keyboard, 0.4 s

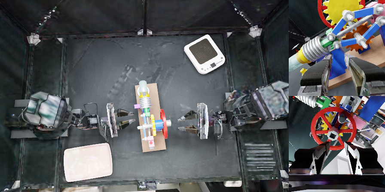R 152 901 96, -98 -11 -16, 9 49 -87, 29. L -58 949 131, 99 0 12, 11 50 -86, 20. Camera 1053, 0 97 23, 100 0 0

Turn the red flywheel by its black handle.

R> a2 f16 w6 i1 e1 l3 x1
